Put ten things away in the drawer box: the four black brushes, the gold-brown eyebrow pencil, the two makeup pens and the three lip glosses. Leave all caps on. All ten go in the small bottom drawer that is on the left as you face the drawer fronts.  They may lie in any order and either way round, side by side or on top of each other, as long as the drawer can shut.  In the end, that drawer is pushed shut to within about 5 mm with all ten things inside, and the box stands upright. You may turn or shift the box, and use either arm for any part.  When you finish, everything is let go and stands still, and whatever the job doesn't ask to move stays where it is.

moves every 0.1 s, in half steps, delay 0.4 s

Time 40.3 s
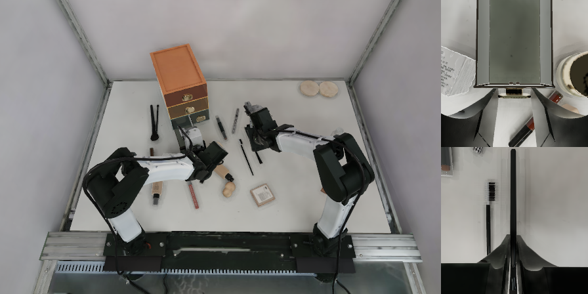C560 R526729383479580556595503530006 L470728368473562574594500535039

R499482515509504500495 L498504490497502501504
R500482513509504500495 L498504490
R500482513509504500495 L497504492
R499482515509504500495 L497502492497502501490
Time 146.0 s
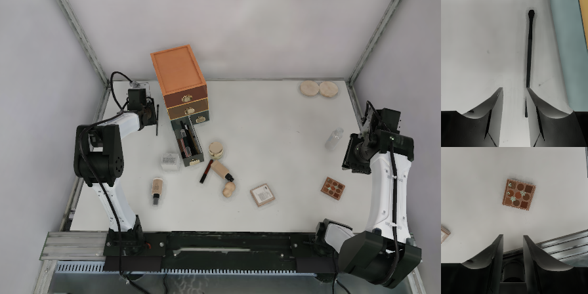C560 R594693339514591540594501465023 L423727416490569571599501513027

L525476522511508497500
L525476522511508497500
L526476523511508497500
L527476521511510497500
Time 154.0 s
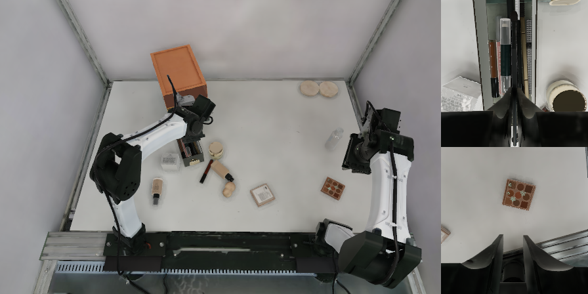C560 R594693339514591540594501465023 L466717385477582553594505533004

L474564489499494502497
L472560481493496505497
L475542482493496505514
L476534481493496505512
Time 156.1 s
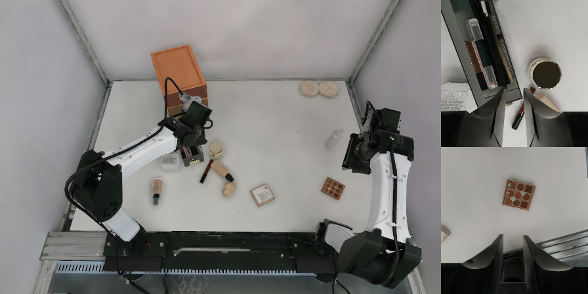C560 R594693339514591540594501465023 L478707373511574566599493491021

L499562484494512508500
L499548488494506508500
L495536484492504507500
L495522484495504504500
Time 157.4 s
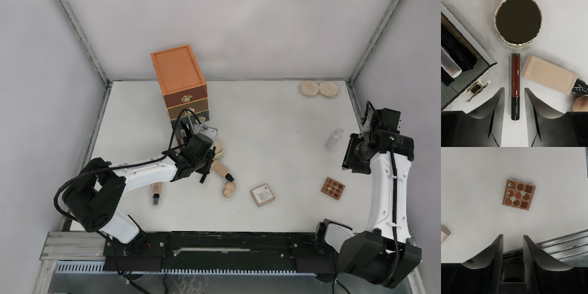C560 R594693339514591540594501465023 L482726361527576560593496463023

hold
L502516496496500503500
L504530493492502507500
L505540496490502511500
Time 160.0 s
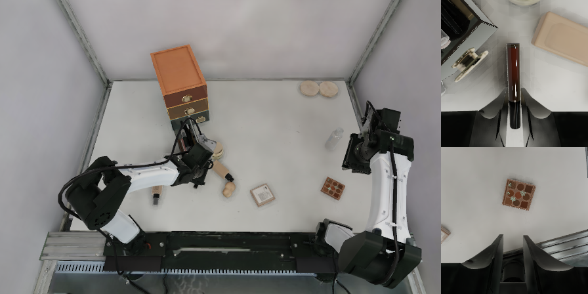C560 R594693339514591540594501465023 L475731349517584551593504463014

L426402551507406529490
L430434603506414523490
L432458645506424519490
L441490659507448513490
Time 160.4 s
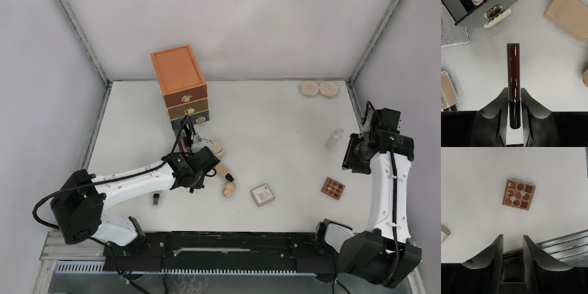C560 R594693339514591540594501465023 L472715345496584554599512489014

L460508657507472508490
L477516626505488507490
L490514605506496505490
L489512576506498505490
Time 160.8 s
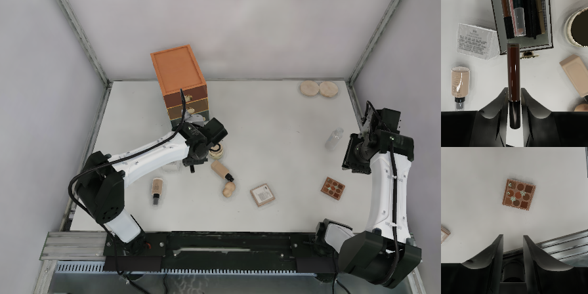C560 R594693339514591540594501465023 L467709365471583548595518526014

L480512551503498506490
L476504528502498505490
L477494522503496504490
L481488515503496504490
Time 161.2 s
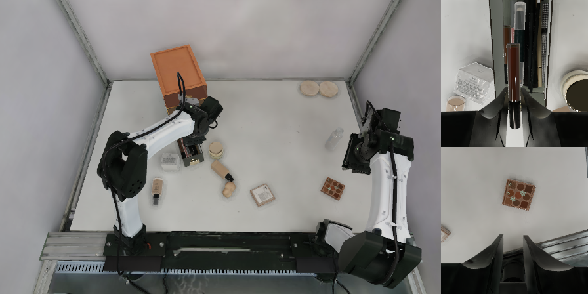C560 R594693339514591540594501465023 L466715381467582547593520531014

L485488512504496502490
L485488512503496504490
L483488511503496504490
L484488509503496504490
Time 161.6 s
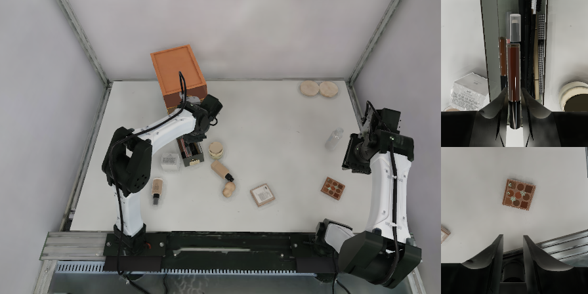C560 R594693339514591540594501465023 L465717383467582547593521530014

L484488509503494504490
L484488509503494504490
L484488509504494502490
L484488509504494502490
L484488509503494504490
L484488509503494504490
L490510511503496499490
L495530513505496496490
L485550512504494497490
L469566504500492500490
L461562497495490504490
L459548496495490504490
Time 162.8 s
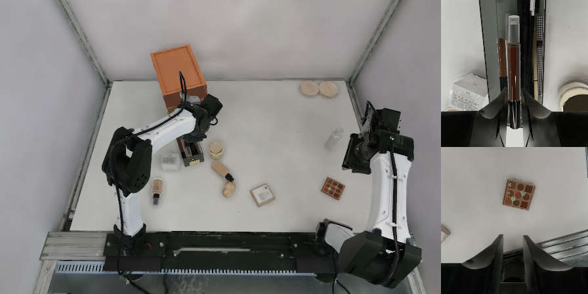C560 R594693339514591540594501465023 L466717385468581549594519530014

L470526500496492503514
L476514499498494504511
L480508499498496504510
L479508498498496504500
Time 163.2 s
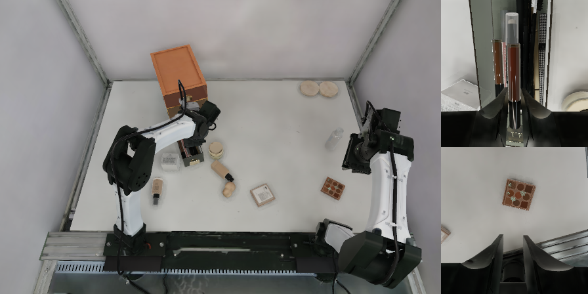C560 R594693339514591540594501465023 L464726384467582547593519532014

L478508495495496504500
L476508494495496504500
L473488486491494509500
L472468476487494511500
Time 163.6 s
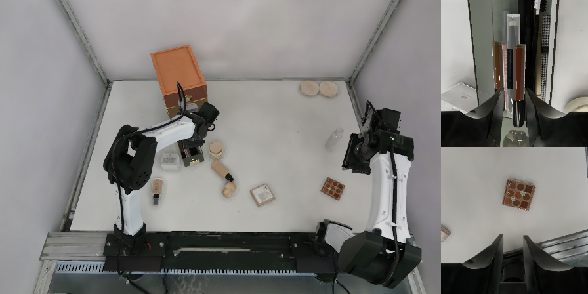C560 R594693339514591540594501465023 L464727385467582548593518532025

L482432484493494510500
L493398496502492505500
L518386466524492497500
L536388427543492491500
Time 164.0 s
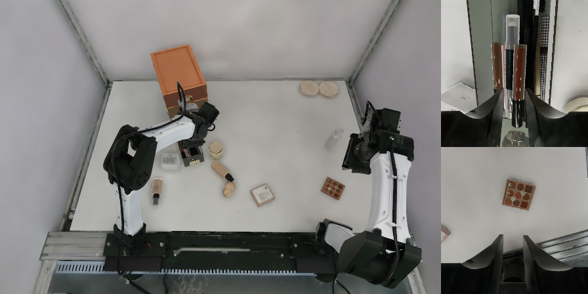C560 R594693339514591540594501465023 L463727384467582546593520532025

L549424372555494486489
L554456350562494481489
L539518378556492480491
L528562413547488480500
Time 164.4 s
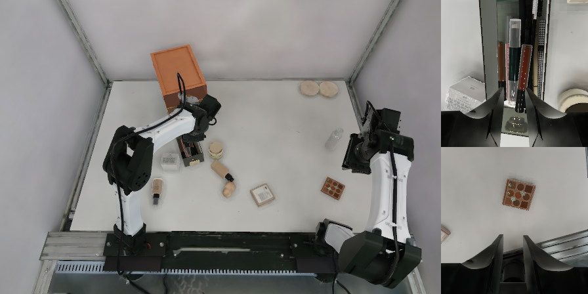C560 R594693339514591540594501465023 L467716381468580550593517533025

L502574474533486485500
L485562515522486489500
L477538535515486497500
L468530535510488503500
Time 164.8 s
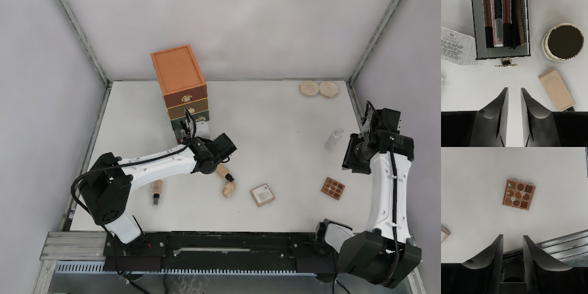C560 R594693339514591540594501465023 L478717355479570568596504526013

L466516525507490508500
L467508516506492510500
L471500512506494510500
L472498510506494510500
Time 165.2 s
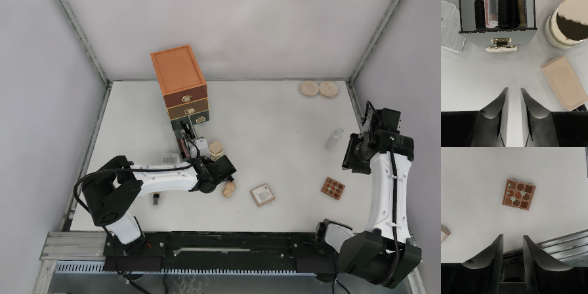C560 R594693339514591540594501465023 L478727355480567571595497530013

L470500509505494512500
L469500508503492511500
L469500508503492511500
L469500508503492511500
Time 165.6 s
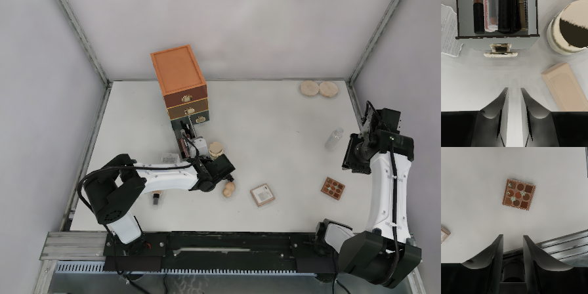C560 R594693339514591540594501465023 L477728356480567571595496530013

L469498508503492511500
L469498508503492511500
L469498508503492511500
L469498508503492511500
L469498508503492511500
L470498505503494511500
L477500501503496508500
L485500499502498505500
L488502496
L490502497
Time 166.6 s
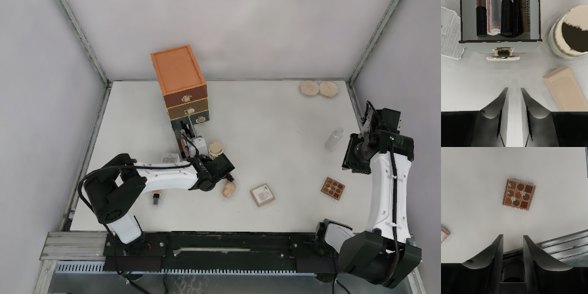C560 R594693339514591540594501465023 L475728357477566572595498532013

L490502497
L491502495
L491502495
L493502496
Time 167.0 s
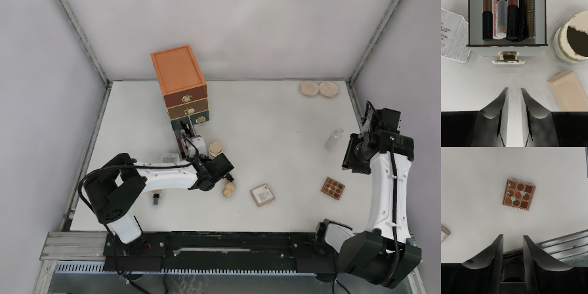C560 R594693339514591540594501465023 L475728358476565572594499533013

L493502496
L493502496
L493502496
L493502496
L493502496
L493502496
L496500498
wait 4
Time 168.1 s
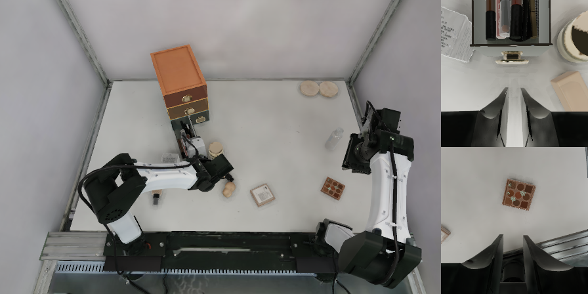C560 R594693339514591540594501465023 L473728357475565572594500533013

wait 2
L501500514
L503502529502502496500
L500502543
L501504550505504496500
L504502556509506496500
L509500561514506496500
L506494578522506498500
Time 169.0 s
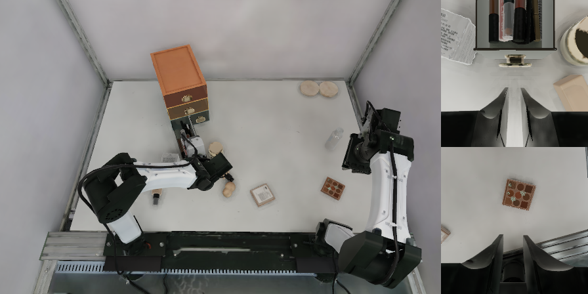C560 R594693339514591540594501465023 L472728360473564572594500534013

L503486597530506498500
L494482610536504501500
L489478616538504502500
L486474617538504504500
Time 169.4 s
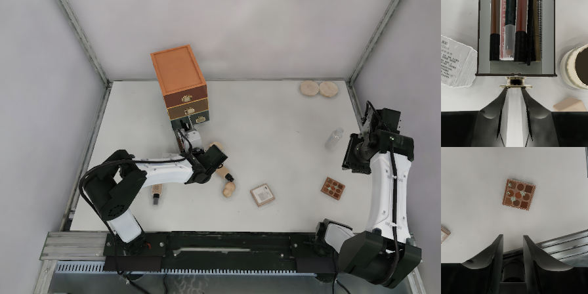C560 R594693339514591540594501465023 L470728367473561574594499534013

L484472616536506505500
L483476613533506506500
L481478610529506506500
L484482603522508505500
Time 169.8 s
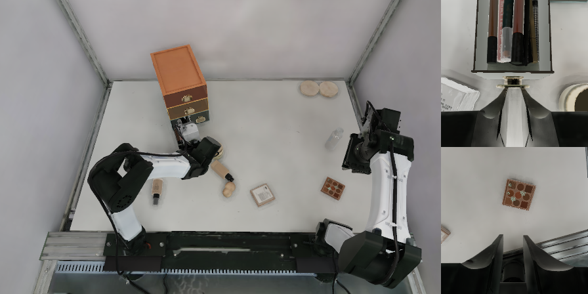C560 R594693339514591540594501465023 L465729381471551581594498534013

L491482599517510502500
L506474596515510497500
L513468591514512491500
L518468577514510491500
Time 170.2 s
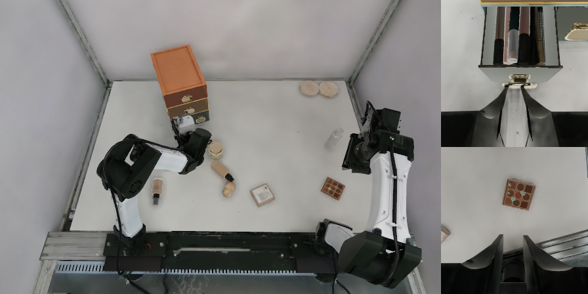C560 R594693339514591540594501465023 L457731394466542584593503536013

L519470567512510490500
L525472552512510490500
L528474542513510489500
L530476534512510490500
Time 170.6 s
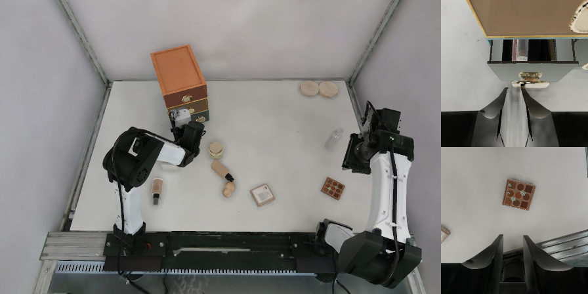C560 R594693339514591540594501465023 L453731403464540584593506536013

L530476534513510489500
L530476534513510489500
L530476534513510489500
L531476532513510489500
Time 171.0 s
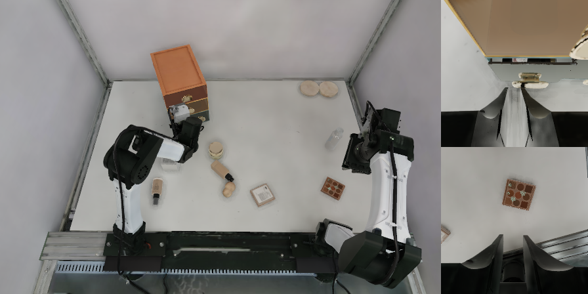C560 R594693339514591540594501465023 L453731405464540584593506537013

L531476532512510490500
L531478532510510489500
L531478532510510489500
L531478532511510488500
L531478532510510489500
L531478532510510489500
L529478531510510489500
L529478531510510489500
L529478531510510489500
L529478531510510489500
L500500500500500500500
L500500500
L496504495
L496504495
L496504500
L494504503499500502500
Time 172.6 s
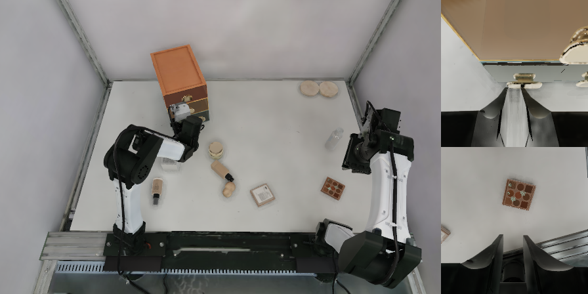C560 R594693339514591540594501465023 L454730406466540585593505535013

L492504507
L492502511
L494500511
L499498511
L504496509
L504494509
L504494509
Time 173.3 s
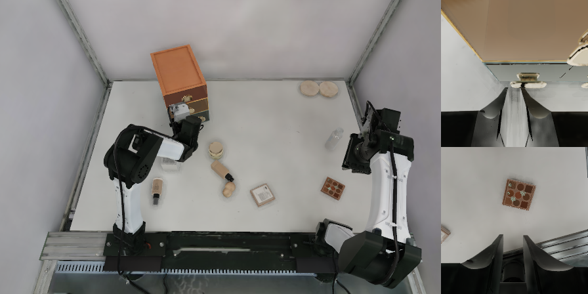C560 R594693339514591540594501465023 L452731406465540584593507536013

L504494509
L504494509
L504494509
L504494509
L504494509
L504494509
L503494508
L501494507
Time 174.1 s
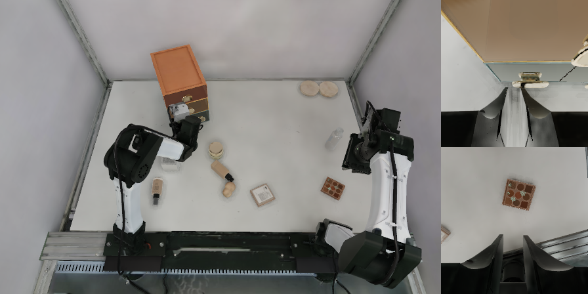C560 R594693339514591540594501465023 L452731406465540584593507535013

L502492505
L502492505
L502492505
L500492504
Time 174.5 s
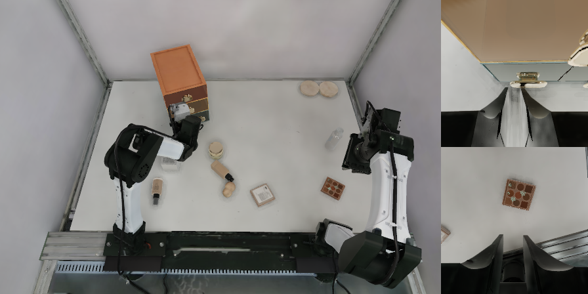C560 R594693339514591540594501465023 L452732407465541584594508535013

L500492504
L500492504
L501494480500496500500
L504498454497494501500
L514488422488494501500
L522480390480494499500
L530462383478496495516
L528456391477496492516
L514462410480494494514
L509466428482494495500
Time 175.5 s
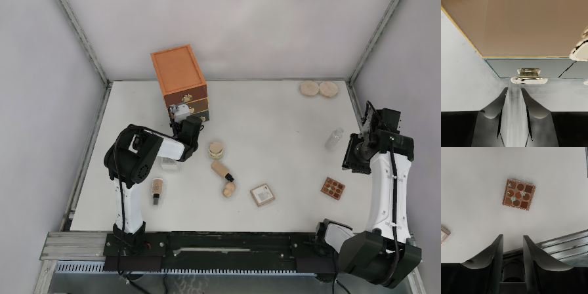C560 R594693339514591540594501465023 L455730403465543583593507535013

L512460452491496495500
L512450468498496495500
L509462475
L503478477
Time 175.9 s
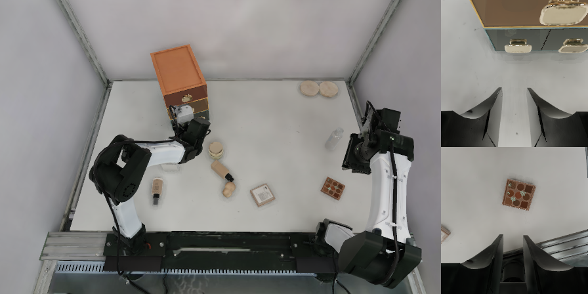C560 R594693339514591540594501465023 L460722393469550580594503535030

L500490475
L498496474
L499494477
L500492478
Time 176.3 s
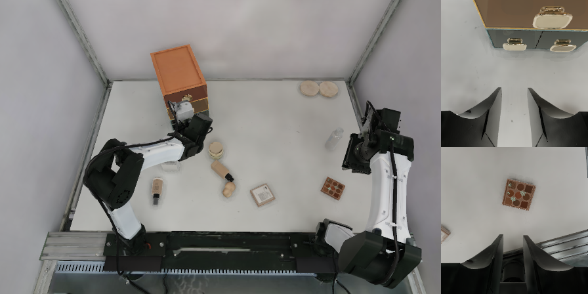C560 R594693339514591540594501465023 L462716392470551580593499536030

L500492478
L500492478
L500492478
L500492479
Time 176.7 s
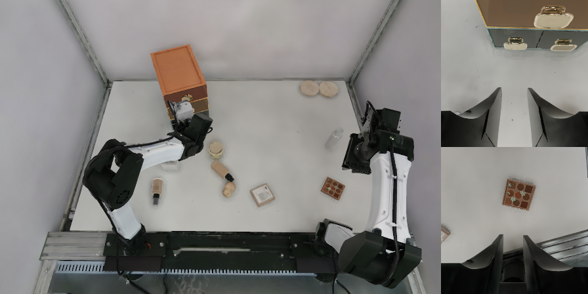C560 R594693339514591540594501465023 L462716391469552580593499536030

L499492481
L494496486
L490500488
L491502491
L491502491
L491502491
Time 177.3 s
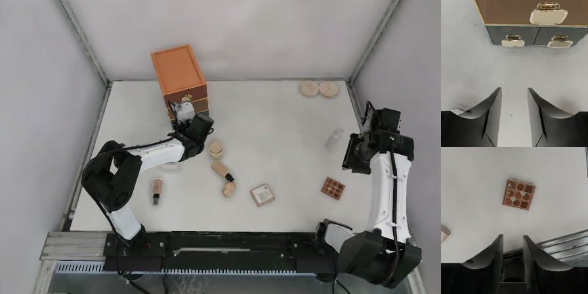C560 R594693339514591540594501465023 L463715390470552580593499535030

L491502491
L491502491
L491502491
L491502491
L493502492
L494504490
L495506493
L495508493
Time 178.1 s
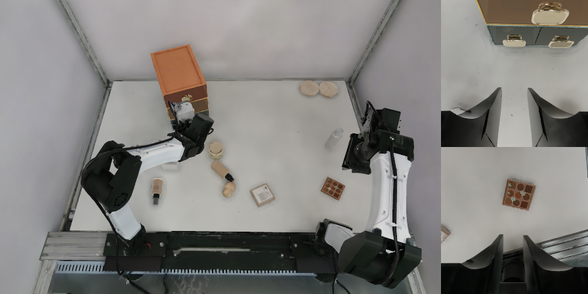C560 R594693339514591540594501465023 L463715390470552580593499536030

L495508493
L497508494
L497508494
L497508494
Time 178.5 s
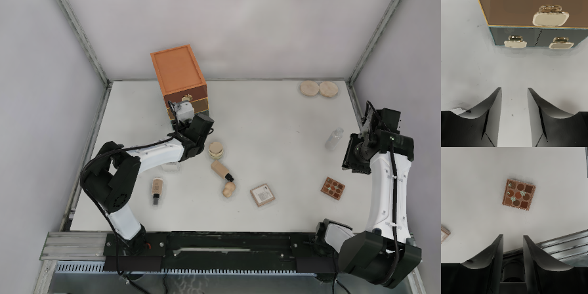C560 R594693339514591540594501465023 L462715389469551580593500537030

L497508494
L497508494
L497508494
L496508495
L496506495
L498504499
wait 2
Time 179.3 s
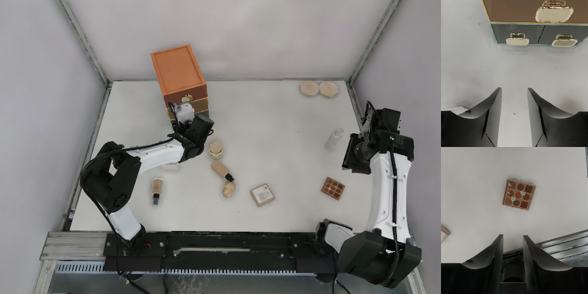C560 R594693339514591540594501465023 L462715389469552580593500536030

done
